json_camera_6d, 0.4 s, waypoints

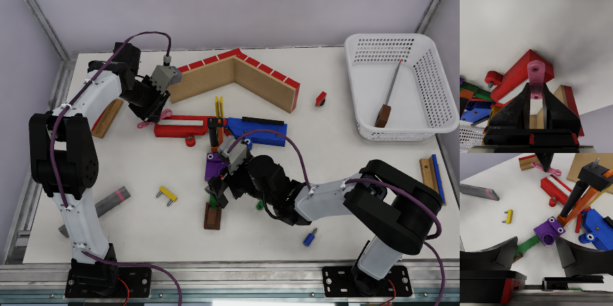R -29 57 958, -76 -31 58, 59 -70 41, 89. L -207 -104 1050, 40 17 90, -63 -67 40, 18. Camera 929, -3 -50 -87
{"right": {"position": [-0.029, 0.057, 0.958], "rotation": [-0.276, -0.650, -0.708, 0.592, -0.695, 0.407], "gripper": 0.089}, "left": {"position": [-0.207, -0.104, 1.050], "rotation": [-0.669, 0.725, 0.162, -0.627, -0.668, 0.401], "gripper": 0.018}}

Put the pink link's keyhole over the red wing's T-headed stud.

{"right": {"position": [-0.029, 0.057, 0.958], "rotation": [-0.276, -0.650, -0.708, 0.592, -0.695, 0.407], "gripper": 0.089}, "left": {"position": [-0.168, -0.076, 1.021], "rotation": [-0.758, 0.496, 0.424, -0.261, -0.826, 0.500], "gripper": 0.000}}
